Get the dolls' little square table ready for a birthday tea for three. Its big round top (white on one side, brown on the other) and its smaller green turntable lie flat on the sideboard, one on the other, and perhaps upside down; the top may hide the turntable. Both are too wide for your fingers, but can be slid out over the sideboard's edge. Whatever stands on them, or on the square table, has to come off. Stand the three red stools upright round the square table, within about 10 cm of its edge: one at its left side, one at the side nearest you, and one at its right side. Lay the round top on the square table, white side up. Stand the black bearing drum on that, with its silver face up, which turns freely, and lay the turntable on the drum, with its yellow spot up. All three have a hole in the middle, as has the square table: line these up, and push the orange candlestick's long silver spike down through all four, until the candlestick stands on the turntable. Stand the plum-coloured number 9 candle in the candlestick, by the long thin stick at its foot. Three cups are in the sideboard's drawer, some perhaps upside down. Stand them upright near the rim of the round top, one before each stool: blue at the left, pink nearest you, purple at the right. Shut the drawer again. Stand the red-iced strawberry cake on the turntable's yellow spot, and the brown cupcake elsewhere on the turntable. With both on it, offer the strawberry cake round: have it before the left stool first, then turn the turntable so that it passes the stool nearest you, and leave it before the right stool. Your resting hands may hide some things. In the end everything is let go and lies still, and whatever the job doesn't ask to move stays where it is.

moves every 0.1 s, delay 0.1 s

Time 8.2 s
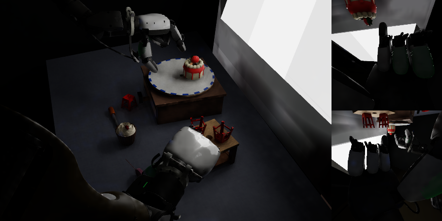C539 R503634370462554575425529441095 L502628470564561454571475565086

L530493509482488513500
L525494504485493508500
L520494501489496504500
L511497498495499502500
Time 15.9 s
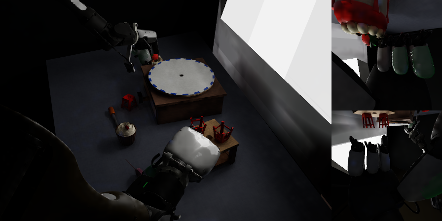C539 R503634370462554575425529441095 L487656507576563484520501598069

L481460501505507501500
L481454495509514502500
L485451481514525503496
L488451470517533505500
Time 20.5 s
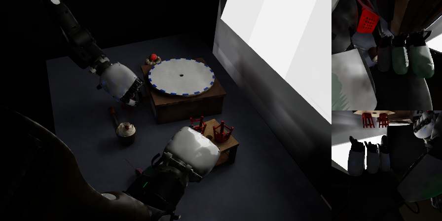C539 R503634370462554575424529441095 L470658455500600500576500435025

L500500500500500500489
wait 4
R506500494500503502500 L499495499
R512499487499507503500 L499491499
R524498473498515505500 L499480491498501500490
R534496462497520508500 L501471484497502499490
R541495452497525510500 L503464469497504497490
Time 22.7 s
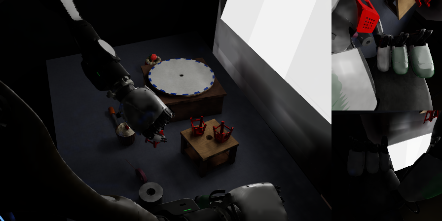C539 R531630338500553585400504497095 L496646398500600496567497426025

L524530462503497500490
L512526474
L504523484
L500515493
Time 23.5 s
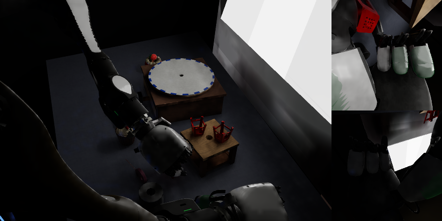C539 R531630338500553585400504497095 L503658389500600499569499428025

L500500499500500500525
L500500499500500500516
L500500500500500500511
L500500500500500500507
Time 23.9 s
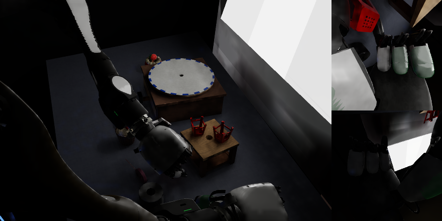C539 R531630338500553585400504497095 L503658388500600499569499428037

L500500500500500500506
L500500500500500500505
L500500500500500500505
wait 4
L500494501
L501488502
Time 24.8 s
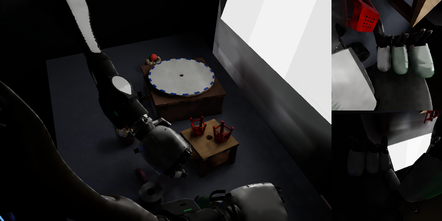C539 R531630338500553585400504497095 L503658388500600500569500427039

L504473503499501497500
L508460505497503494500
L516446512495509486509
L523437519493514480509
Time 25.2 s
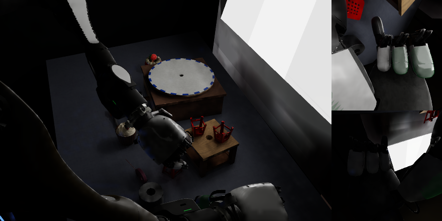C539 R531630338500553585400504497095 L505645388508600496563492423041

L529442529498521477517
L532451535504526477515
L531477540514526486513
L530497541521525491509
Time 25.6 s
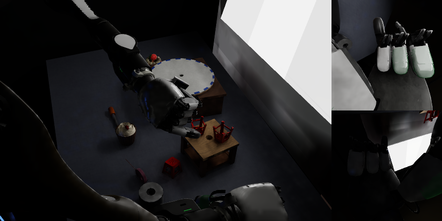C539 R531630338500553585400504497095 L516628398533594494523486404053

L523506531517517496507
L514509518512510501505
L506505504506505501505
L502500497501503500500
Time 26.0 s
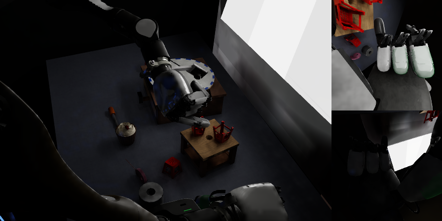C539 R531630338500553585400504497095 L521631406534594504510500401055

L500498497
hold
hold
hold
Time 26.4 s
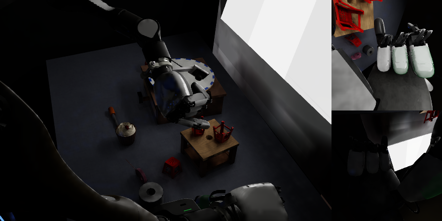C539 R531630338500553585400504497095 L521631405534594503509500400055

hold
hold
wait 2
L499504499500498500496
L499508499500496500500
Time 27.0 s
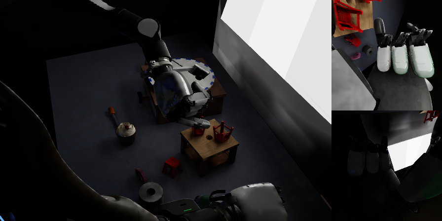C539 R531630338500553585400504497095 L522631405535594503511500401055

L497515498500494500500
L495519497500495501500
L494518496500496501500
L495515497
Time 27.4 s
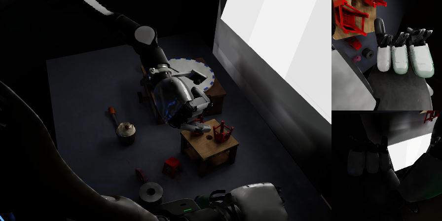C539 R531630338500553585400504497095 L521635405534594505517499402055

L496512498
L497511499500499501500
L497511499
L497509499501498500500
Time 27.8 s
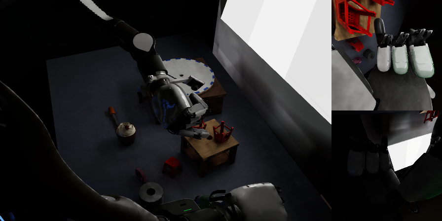C539 R531630338500553585400504497095 L520639404534594506518499402055

L497509500
L498508500
L498507500
L499504500
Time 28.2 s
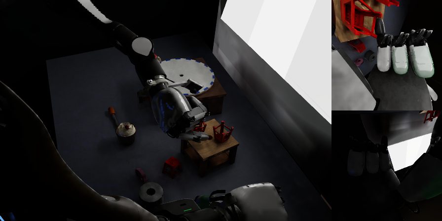C539 R531630338500553585400504497095 L520641404534594507520500402055

L499502500500500501460
L499502500500500501460
L499502500500500500469
L499502500500500500485
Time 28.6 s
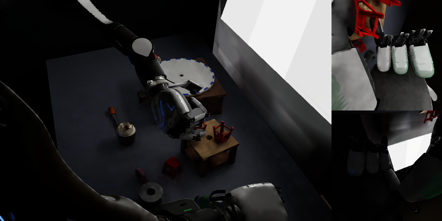C539 R531630338500553585400504497095 L520641405534594507520500402026

L499502500500500501488
L499501500500500501488
L500501500500500500488
hold
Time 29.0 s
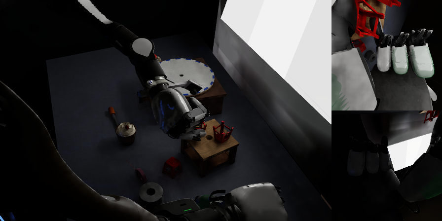C539 R531630338500553585400504497095 L520641405534594507520500402026

hold
hold
hold
R496500507505500504500 L499496499
R492500514509500509500 L498491499
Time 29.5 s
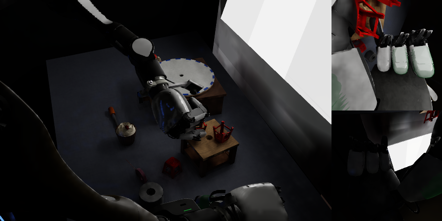C539 R531629339499550587400502498095 L520641405534594507520500402026

R486500528515501520495 L498478501494497505490
R482499539522503529495 L498466503489493508490
R478498548524505535488 L500454508481487513490
R476499551523506539489 L497450511475483518490
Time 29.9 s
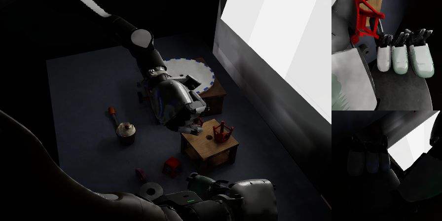C539 R524627355493514599409459499087 L516631404513599490534486407026

R474497556521508542483 L497454514471480520490
R472498559517509542487 L497459517470478521490
R468496563513510541481 L495471516469478523490
R476499544506506525487 L500484514482486512490
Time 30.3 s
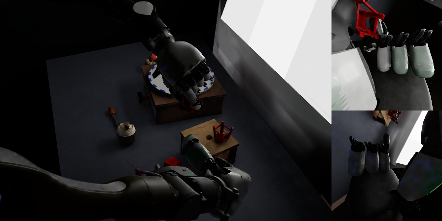C539 R516624376511488599445417496067 L513619406491587451564468430026

R473502546502503522493 L499490514482486514490
R474497552502512529500 L493496510473482521490
R469494562501514529500 L492502512469479525490
R469495552499506517500 L493513517472480525490
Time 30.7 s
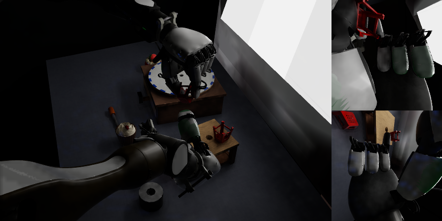C539 R511624391533492594475403501063 L510616407483562423583468455026

R476496536497501509500 L493518517475481523490
R487499517497501504500 L494516514483486517490
R494500506 L495513511489491511490
R497501502 L498505506495495505490
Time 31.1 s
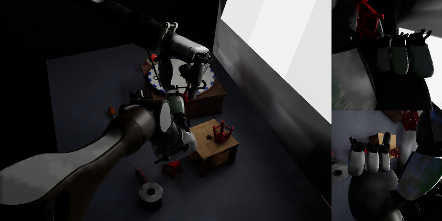C539 R505623400535497593483402504063 L508622412488535407597482481026

R498501501 L499500503498498502490
R498501501 L500498502
R498501501 L501498501
R498500501 L501498501
L500498501
L500498501
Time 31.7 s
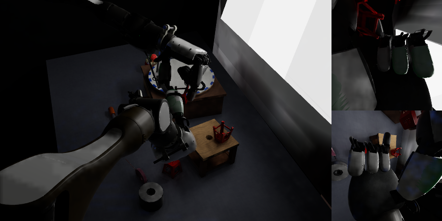C539 R505623400535497594483402504063 L508623412489534407597483482026

L500498501
hold
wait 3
R502500503500500500494
R503499506499500500494
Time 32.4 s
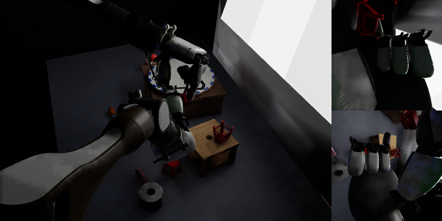C539 R504623401534498594483402504061 L508622412489534406597483482026

R504498512499500499494
R506497515
R505498514499499499500
R504499512
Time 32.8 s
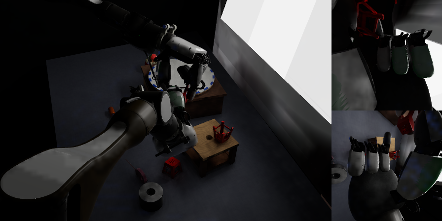C539 R506622405534499594482402505057 L508622412489534406597483482026

R504499510
R504499509
R504499508
R503499506
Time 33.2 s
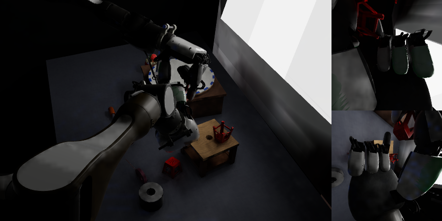C539 R507622408534499594482402506057 L508622412489534406597483482026

R503499505
R503499505
R503499503
R502500501
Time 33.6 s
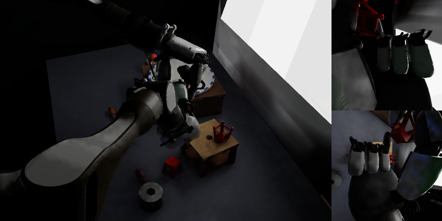C539 R507622410534499594482402505057 L508622412489534406597483482026

R502500500500501500460
R502500499500501500460
R501500499500500499469
R501500500500500499486
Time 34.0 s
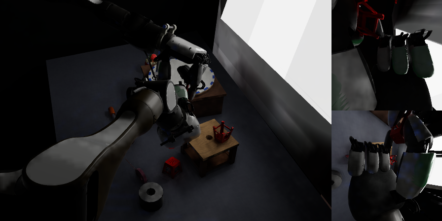C539 R507622410534499594482402506024 L508622412489534406597483482026

R501500500500500500491
R501500500500500500491
R501500499500500500491
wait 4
R501499500 L500501500500500500528
L500501500500500500528
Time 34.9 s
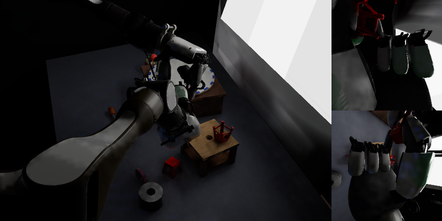C539 R508622410534499594482402506023 L508622412489533406597483482031

L501498505500500499519
L502495510500500499512
L503492521500500499508
L506490531501500499506
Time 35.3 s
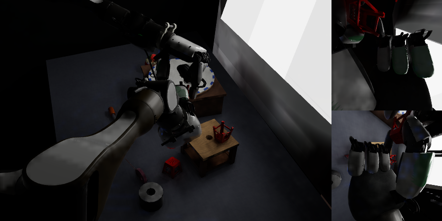C539 R508622410534499594482402506023 L508620416487532406597483481042

R503498495497497497490 L506491530502499499505
R508497489495493493490 L505493524502498498505
R519494475489486486490 L502496512
R528493463484480480490 L501498504
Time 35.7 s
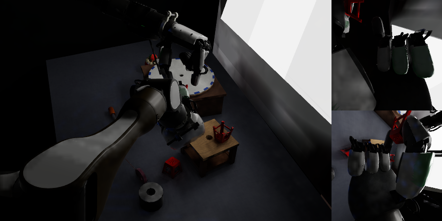C539 R508621407518505598469405510023 L510618423489534406597482483043

R537493454482478477490
R539495451480477475490
R537500455479476475490
R534504461479475475490
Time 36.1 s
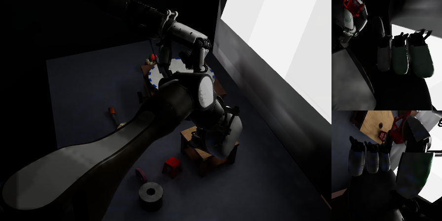C539 R522622386483539591429432516023 L510618424489534406597482483043

R530512469480474474490
R527518476480473474490
R523527483479472474490
R521534486478472474490
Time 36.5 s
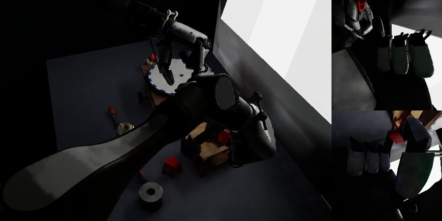C539 R533630375473572564406466498023 L510618424489534406597482483043

R518541492477471474490
R516546495477470474490
R510547500478471477490
R505547502480473480490
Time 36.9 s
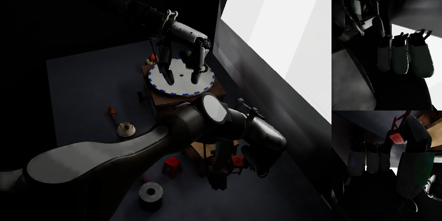C539 R540646372485595529406495468023 L510618424489534406597482483043

R501535503486479487490
R498525502490485492490
R499512502495494496490
R500505500497498498490
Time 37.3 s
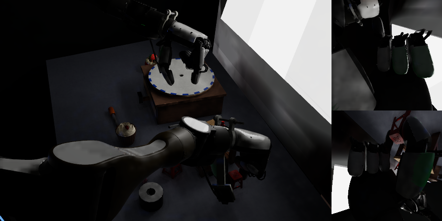C539 R539654373491598516412500452023 L510618424489534406597482483043

hold
hold
hold
R501503499
R502506498
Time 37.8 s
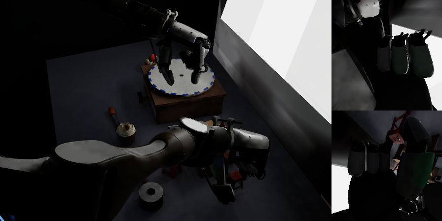C539 R540654373492598516412500452023 L510618424489534406597482483043

R502507498
R502508498500499499490
R501508499
R500508498
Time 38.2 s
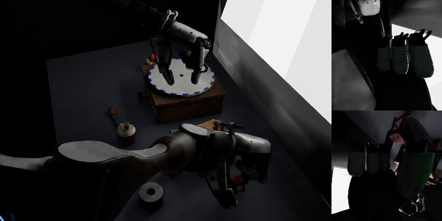C539 R541657372493598516412502453023 L510618424489534406597482483043

R500506499
R500504500
hold
R499501500500500500527
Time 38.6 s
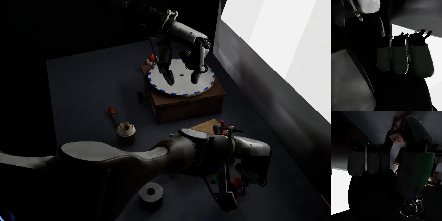C539 R541658372493599516412502452024 L510618424489534406597482483043

R499500500500500500527
R499500500500500500518
R500500500500500500512
R500500500500500500509
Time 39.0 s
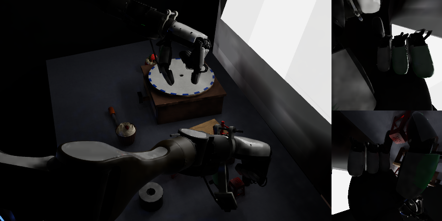C539 R541658372493598516412502452037 L510618424489534406597482483043

R500500500500500500507
R500500500500500500506
R500500500500500500505
R500500500500500500505
R500500500500500500505
R500500500500500500505
R500500500500500500505
hold
R500495500
R501491499
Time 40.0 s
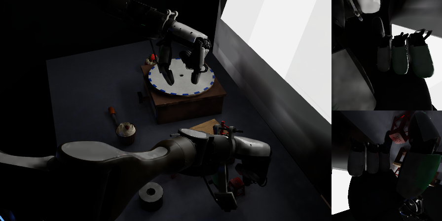C539 R541658372493599515412501452039 L510618424489534406597482483043

R500480502
R501470504502501500500
R497461516506500501510
R495456524508498502510
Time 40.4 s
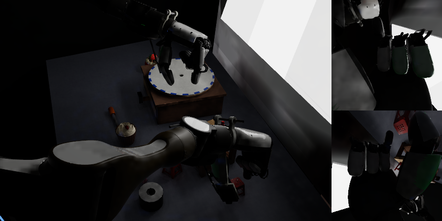C539 R541649374493599515413501451041 L510618424489534406597482483043

R491457537510496504518
R488461546511494505516
R489473542509494505513
R490485533506495505509
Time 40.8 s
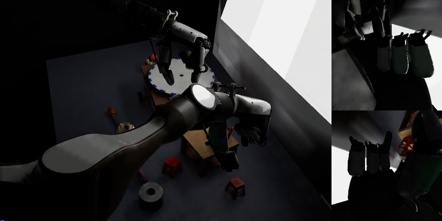C539 R537634389485595526417503444053 L510618424489534406597482483043

R494492523503497503507
R496495518502498503506
R497496514501498502505
R498496511501499502505
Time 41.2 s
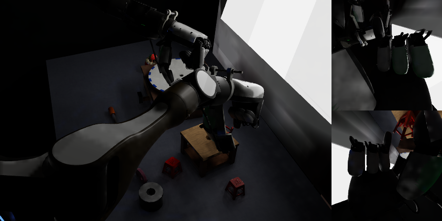C539 R535632395481594527419501441055 L510618424489534406597482483043

R498497509501499501505
R498498509501499501505
R498499508
R498499509500498501500
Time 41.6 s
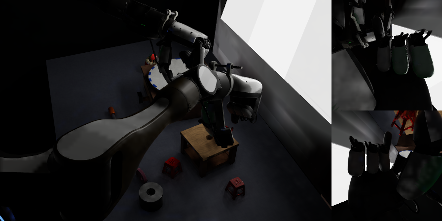C539 R534632398480594527420500440055 L510618424489534406597482483043

R498499509
R499498506
R499499503
hold
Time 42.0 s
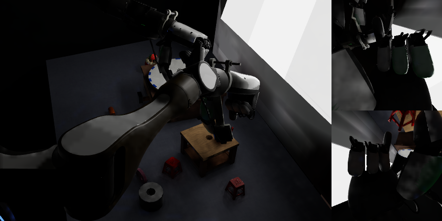C539 R534632400479594527421500438055 L510618424489534406597482483043

hold
hold
R501503500500499500496
R501506500
R501511500
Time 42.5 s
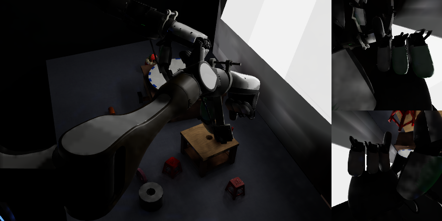C539 R534632400479594527421500438055 L510618424489534406597482483043

R500515501501499500500
R500514500
R500511500500498500500
R501509500
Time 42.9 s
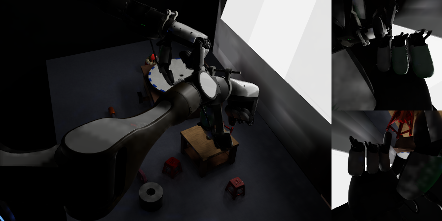C539 R534637399478594527422500437055 L510618424489534406597482483043

R500508501
R500508501
R500507500
R500506500
